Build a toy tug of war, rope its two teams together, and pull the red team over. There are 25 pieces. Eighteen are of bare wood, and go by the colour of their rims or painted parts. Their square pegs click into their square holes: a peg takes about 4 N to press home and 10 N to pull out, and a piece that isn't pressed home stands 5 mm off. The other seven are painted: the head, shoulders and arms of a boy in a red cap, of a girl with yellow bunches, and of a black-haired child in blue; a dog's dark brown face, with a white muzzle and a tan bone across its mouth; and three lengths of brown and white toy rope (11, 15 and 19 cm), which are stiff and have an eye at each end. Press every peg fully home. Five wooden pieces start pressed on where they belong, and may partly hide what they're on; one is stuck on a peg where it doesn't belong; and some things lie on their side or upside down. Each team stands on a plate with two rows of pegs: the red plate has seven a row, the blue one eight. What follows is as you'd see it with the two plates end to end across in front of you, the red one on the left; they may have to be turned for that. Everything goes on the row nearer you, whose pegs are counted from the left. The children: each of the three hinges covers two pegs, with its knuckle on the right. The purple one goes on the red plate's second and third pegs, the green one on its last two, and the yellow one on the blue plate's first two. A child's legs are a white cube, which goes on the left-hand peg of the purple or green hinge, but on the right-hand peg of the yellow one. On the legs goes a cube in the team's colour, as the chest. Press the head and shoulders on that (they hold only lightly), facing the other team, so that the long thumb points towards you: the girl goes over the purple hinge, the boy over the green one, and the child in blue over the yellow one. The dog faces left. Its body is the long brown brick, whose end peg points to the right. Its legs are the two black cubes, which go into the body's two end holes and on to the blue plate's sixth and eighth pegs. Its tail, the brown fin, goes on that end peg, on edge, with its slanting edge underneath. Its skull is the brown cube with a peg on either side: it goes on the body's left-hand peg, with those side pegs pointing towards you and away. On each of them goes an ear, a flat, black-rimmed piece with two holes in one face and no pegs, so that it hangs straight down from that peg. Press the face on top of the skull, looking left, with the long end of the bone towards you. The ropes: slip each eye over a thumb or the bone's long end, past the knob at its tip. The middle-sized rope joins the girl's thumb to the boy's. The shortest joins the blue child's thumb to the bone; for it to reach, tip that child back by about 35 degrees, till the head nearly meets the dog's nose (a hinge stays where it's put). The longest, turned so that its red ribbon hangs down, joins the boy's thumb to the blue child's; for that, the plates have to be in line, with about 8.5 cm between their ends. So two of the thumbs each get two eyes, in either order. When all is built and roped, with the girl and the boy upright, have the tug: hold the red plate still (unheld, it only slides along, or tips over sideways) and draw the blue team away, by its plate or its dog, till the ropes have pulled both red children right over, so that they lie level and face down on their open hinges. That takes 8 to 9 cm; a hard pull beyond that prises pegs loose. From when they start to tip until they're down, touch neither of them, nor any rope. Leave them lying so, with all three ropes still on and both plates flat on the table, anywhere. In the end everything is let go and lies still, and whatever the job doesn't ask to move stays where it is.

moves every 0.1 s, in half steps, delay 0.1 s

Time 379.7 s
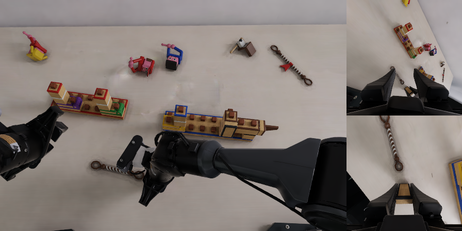C562 R489666294485598509547499588030 L437627306511582556564451559047

R521470493497500491490 L500500500500500500460
R523436492497498491490 L500500500500500500468
R521404495497498492490 L500500500500500500488
R515378506500498500490
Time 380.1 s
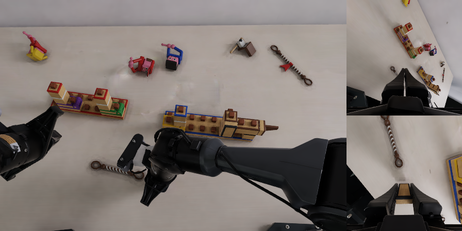C562 R491659294490599507547499588030 L437627306511582556564451559000

R507366514502498506490
R507376525506498513490
R509390531510500518490
R516416533508508516490
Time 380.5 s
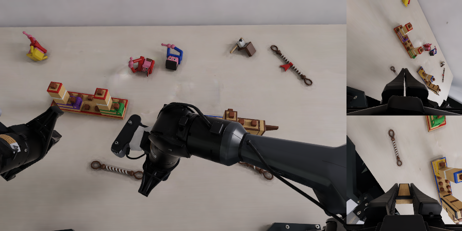C562 R491639296485598509546498589030 L437627306511582556564451559000

R520432533506516517490
R536450555503536516490
R548458577503556516490
R570470605501578515490
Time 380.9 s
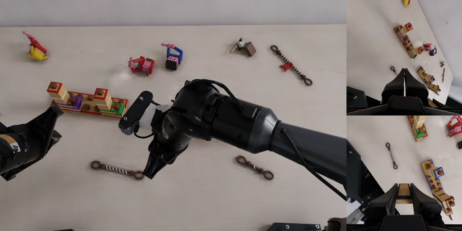C562 R496631304479597514559501581030 L437627306511582556564451559000

R587478622501590515490
R605484631501596515490 L520492521509512501500
R613486630503596514490 L542484541520524502500
R614490617504590511490 L580480561530542502500
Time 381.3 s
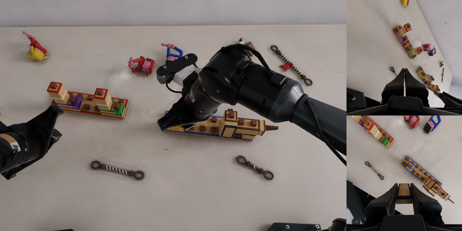C562 R511630323484596523591506540030 L439625308514579560566448554000

R612494605503582509490 L609480570535552503500
R602500587502568506490 L639488571537558502500
R591508574501556502490 L656492567537560504500
R570526554496538495490 L667498554542558505500
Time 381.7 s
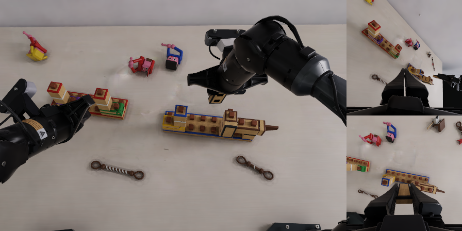C562 R528630338491596528600509499030 L459622319533566568578441520000

R554538541490524491490 L672502544544556506500
R538562536488512489490 L672510527548550511500
R528578537485508488490 L670516515551544512500
R522588533489504491490 L657530496553536520500
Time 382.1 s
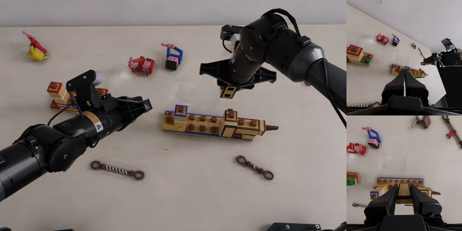C562 R535639344499598521599504488030 L488624325552551569581444480000

R517588530494502494490 L646540481555530523500
R513574514 L626546467558524527500
R514564497499502496490 L612548457559520530500
R512542479 L591552445557516531500
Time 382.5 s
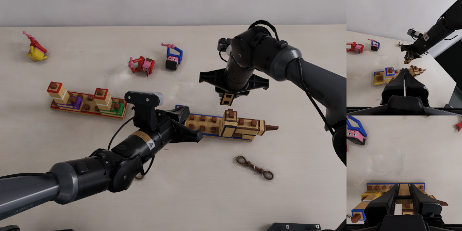C562 R536652346501599517599501487030 L511631320558536573581466452000

R508522468499500496490 L576556438553512532500
R504508475 L555558439543510527500
R502496489 L544560443534506524500
R499492498 L531568460519504519500
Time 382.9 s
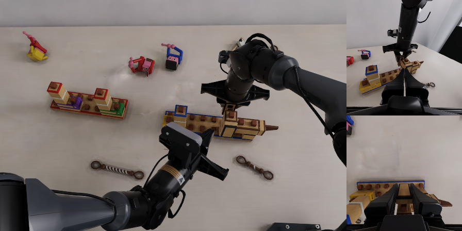C562 R537655341503599514599499486030 L522640310559525577580492441000

R501494502 L523576475508504516500
R503496501 L519560500503502509500
R503496501 L520540516
R502496499 L515520514
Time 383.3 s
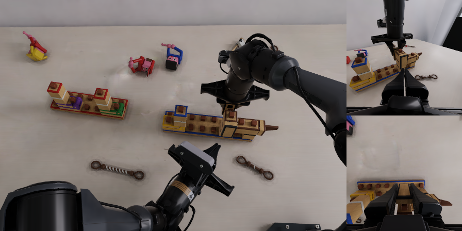C562 R537655342503599515599499486030 L527650308558526577580499440000

R502494499 L507510508
R503494501 L501510502
R503494501 L500510500
R503494501 L498510501
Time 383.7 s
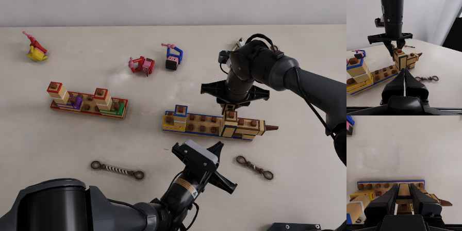C562 R537655341503599515599499487030 L528650309558525577580499440000

R503494501 L498510501
R501494502 L498510501
R501496502 L498510501
L498510501
L498508501
L498506501
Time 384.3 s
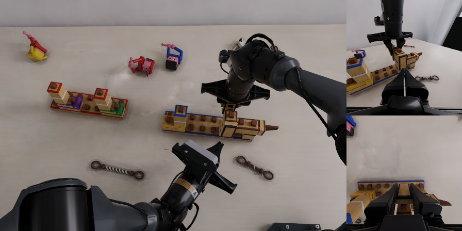C562 R538655342503599516599499487030 L528650309558526577580499440000

hold
hold
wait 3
L508508512499500503500
L517514524
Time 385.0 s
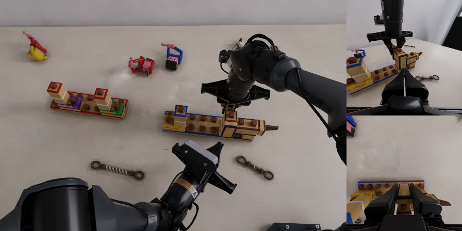C562 R538654342503599516599499487030 L528651310558526577580500440000

L527514535
L532516538
L531514534
L526510527501502502500
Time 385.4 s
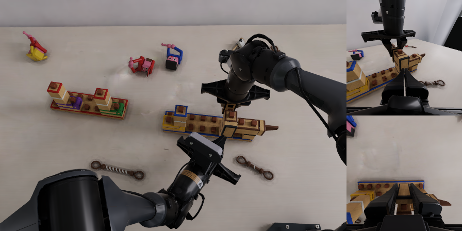C562 R538654342503599516599499487030 L532653316558525578580499441000

L518508515
L510506505
L506504500
L506502498
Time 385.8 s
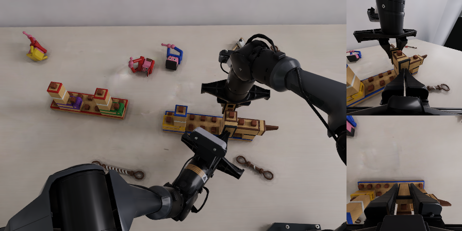C562 R538654342503599516599499487030 L533654318558525578580499440000

L506502498
L504502499
L504502499
L504502499
L504502499
L504502499
L504502499
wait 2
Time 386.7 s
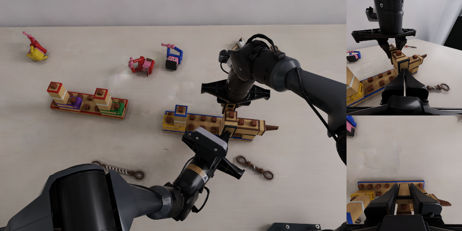C562 R538654342503599516599499487030 L534654318558525577580500440000

hold
hold
hold
R500500494
R499502490501500502490
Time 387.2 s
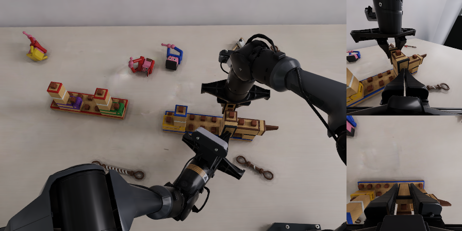C562 R538654342503599516599499487030 L534654318558526577580500440000

R498502488
R497502491
R497500492
R497500492
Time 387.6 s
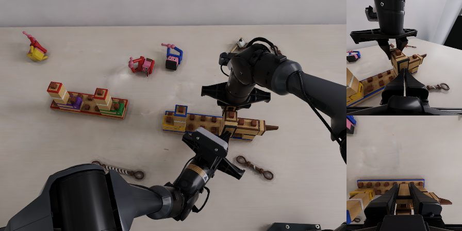C562 R537655340503599517599499487030 L534654318558526577580500440000

R499500492
R499500490
R499500492
R499500492
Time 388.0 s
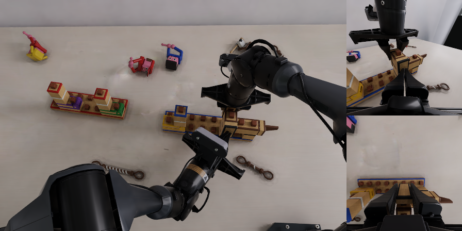C562 R537654339502598518599500487030 L534654318558526577580500440000

R499502492
R500502494
R501502496
hold
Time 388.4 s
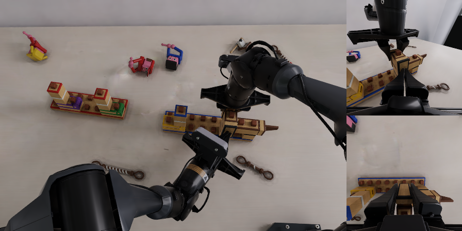C562 R537654338502598517599500487030 L534654318558526577580500440000

hold
R504504482492500496490 L496494508502496499500
R507508464487500494490 L491488518503494497500
R511514447480502490490 L485480529504490494500
R516518431475502488490 L480474539507486491500
R519520426470502487490 L477470544509486490500
R521520425468502486490 L473466550509484490500
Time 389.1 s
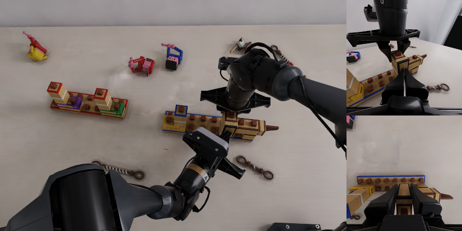C562 R537654336504599516599499486030 L534654318558525577580500439000

R519520428469500485490 L473466550509482490500
R518520430470500487490 L473468550509482490500
R509512459483500493490 L481480530504488494500
R501504489496498499490 L491494511501494497500
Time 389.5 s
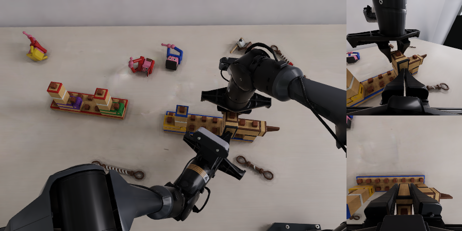C562 R537654336504599516599498486030 L534653318559525577579501439000

R496502499501498502490 L496498506499496498500
R493498509504498505490 L497502499498498501500
R494500506
R494500502
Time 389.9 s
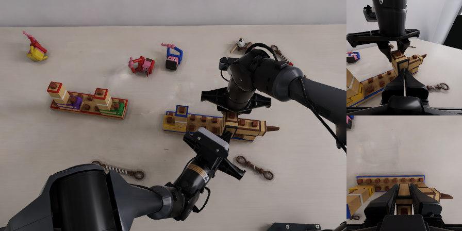C562 R537654336504599517599499486030 L534654318559526577579501439000

R496500501
hold
hold
hold
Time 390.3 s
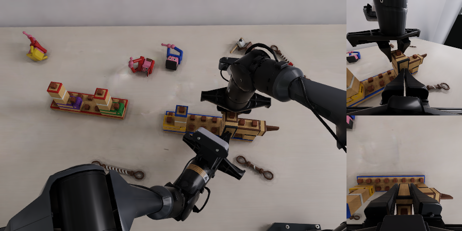C562 R537654336503599517599499487030 L534654318558526577580501440000

hold
hold
hold
hold
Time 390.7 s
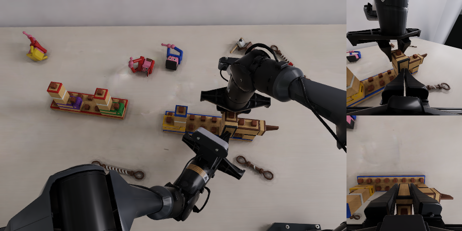C562 R537654336503599517599499487030 L534654318558526577580501440000

hold
R498500501500500500528
R500500500500500500528
R500500500500502500523
R501500502499500498505
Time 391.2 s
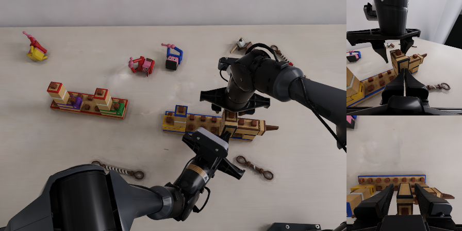C562 R536654336502599516599501487056 L534654318558526577580501440000

hold
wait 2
L495488491
L488476483501502502500
R507486491497500497500 L480472473494502502500
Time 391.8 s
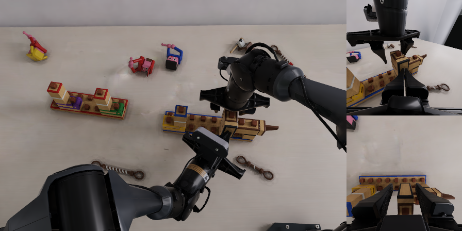C562 R536654336501599517599501487056 L534651318558525578580500440000

R513472483494500494500 L474476462489502504500
R508454487496496495500 L480488467476506504500
R502438495501490497500 L488498477467510503500
R494456508499480504500 L492500484463514502500
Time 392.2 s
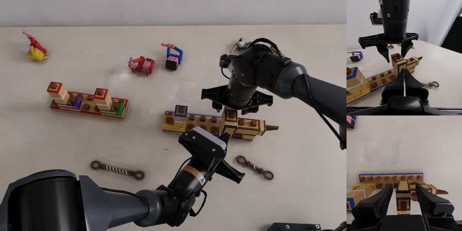C562 R537649335504599514599498488056 L532646312560532573578494438000

R490480514494474508500 L489496493460514501500
R491504518492468513500 L479490495461512503500
R496520520488470515500 L475488494464512506500
R498528526489468517500 L466486493465510508500
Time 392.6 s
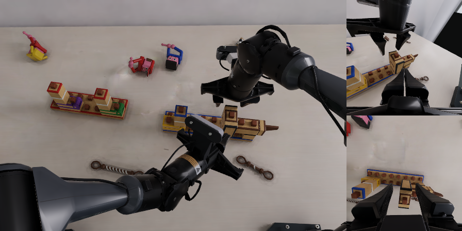C562 R535647338495599511600504504056 L530643311565546560574481435000

R495528534490466520500 L459486491468508511500
R495526540495462523500 L446486491467506514500
R497526546499460528500 L437486490468504517500
R501526557507452532500 L421486491469500521500
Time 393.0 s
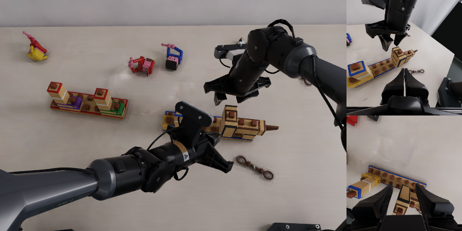C562 R535652343482598503596517523056 L522639310564560548572473436000

R505528570513448538500 L409484489470498523500
R514526590526448544500 L394480494473492526500
R524524606535450547500 L386478499478488529500
R543520618550456546500 L389478502484486527500
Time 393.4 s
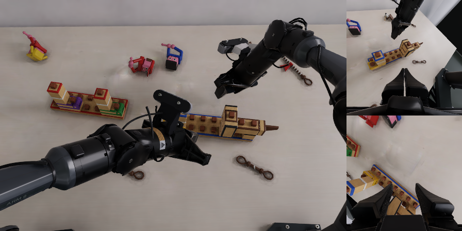C562 R537657356458591503579535551056 L506635308555574539577474442000

R556516625559460543500 L396478504488484525500
R578512628568470538500 L418480507494486519500
R593508629575480533500 L434482510498488513500
R606506618572492524500 L461490509501492508500
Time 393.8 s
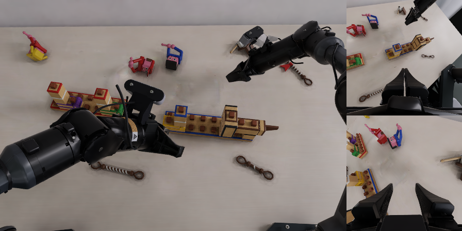C562 R548661376436574521559530575056 L492631309544581539583480448000

R611504606567500517500 L479496507499496504500
R603500585556504510500 L491502505
R594500569551506506500 L493502505
R578500554537510504500 L495502504
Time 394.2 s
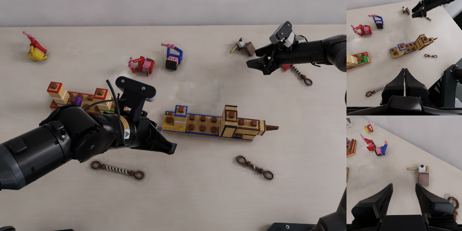C562 R565662391431558543558508581056 L490630310542582539584482449000

R564502545527514505500 L495502504
R531506536516510505500 L495502504
R502508529510506503500 L495502504
R493506517 L497502503
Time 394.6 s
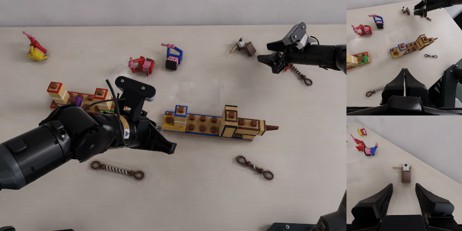C562 R572664397432551553562500579056 L490630310542582540584482449000

R495502510 L497502503
R496498506 L497502503
R498496505 L497502503
R498498505 L497502503
R498498505 L497502503
R497498503 L497502503
R497498503
R497498503
R497498503
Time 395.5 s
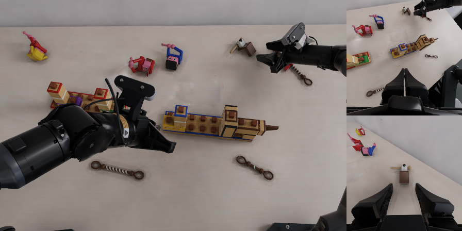C562 R572664398433551554562499578056 L490630310541582540584482450000

R497498503
hold
hold
hold
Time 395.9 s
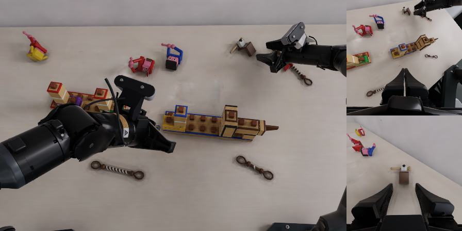C562 R572664398433550554563499578056 L490630310541582540584482450000

hold
R489508510
R479514520499502503500
R469522526
R463524528
R466520524499500503500
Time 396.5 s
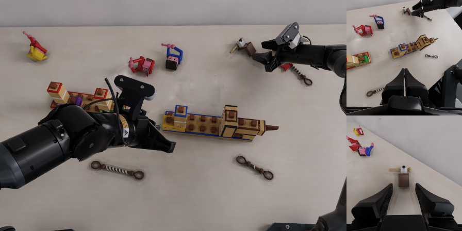C562 R567668401433550554562499578056 L490630310541582540584482450000

R471514521
R486506513
R496500508
R501498504
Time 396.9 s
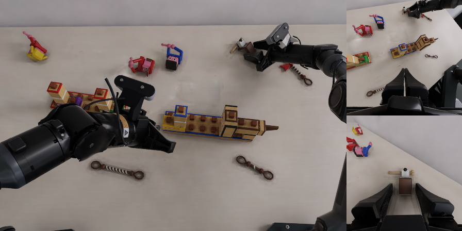C562 R563670404432550554562500579057 L490630310541582540584482450000

R503498503
hold
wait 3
R503498501500500500460
R503500501500500500460
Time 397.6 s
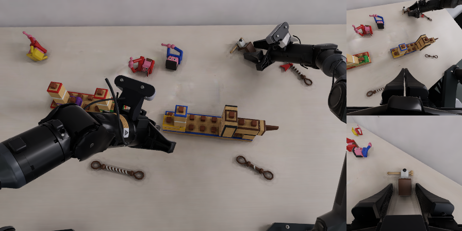C562 R563669404432550554562500578043 L490630310541582540584482450000

R502500499500500500460
R501502497500500500470
R502500499500500500470
R501502497500500500470
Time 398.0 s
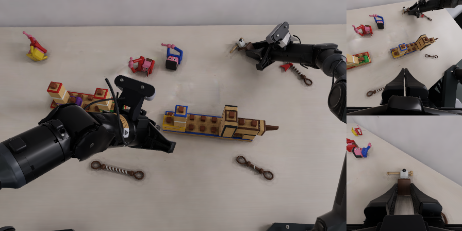C562 R564669404432550554562500578031 L490630310541582540584482450000

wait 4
R501484497498500501490
R499468496497500503490
R490454491496498501490
R480442484496494499490
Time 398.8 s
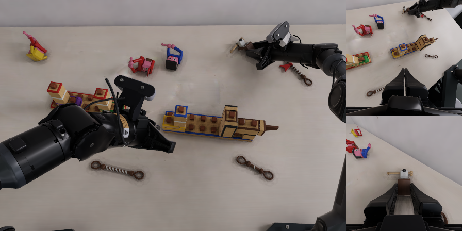C562 R564668404432550554563502577031 L490630310541582540584482450000

R453436463492484494490
R425438441488476489490
R400436412483468482490
R388434391480464479490
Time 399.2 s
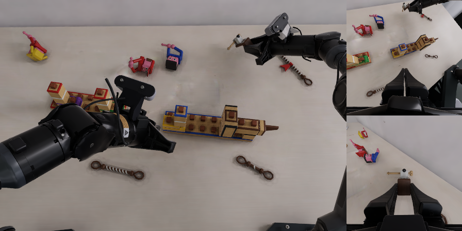C562 R555658397431556545557503582031 L490630310541582540584482450000

R394434371481464475490
R404436362481466470490
R422442353482468466490
R436446346483468463490
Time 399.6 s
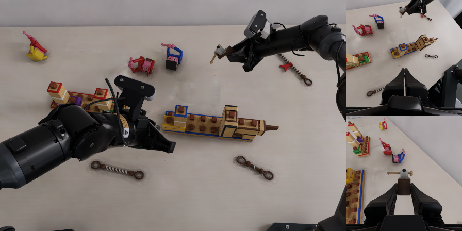C562 R538647376433570526540505591031 L490630310541582540584482450000

R455452340484470461490
R469456337488472460490
R487464346493476460490
R500470358495478461490
